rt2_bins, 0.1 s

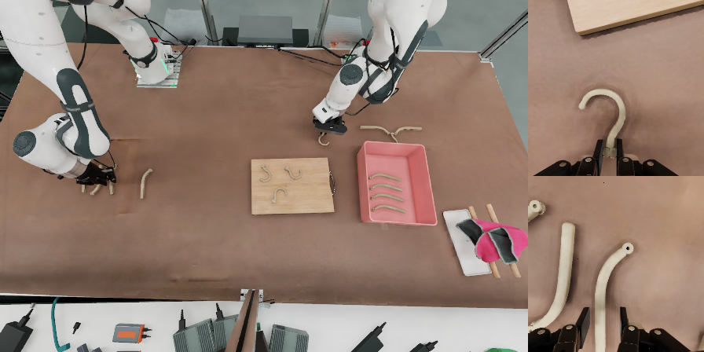R 569 -614 27, -1 0 -100, -32 95 1, 35. L 316 295 22, 0 0 -100, -20 -98 0, 17. Camera 839 27 932, -32 0 -95, -1 100 0

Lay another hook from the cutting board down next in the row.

0 128 128 128 128 128 128 153 128 128 128 128 128 128 255
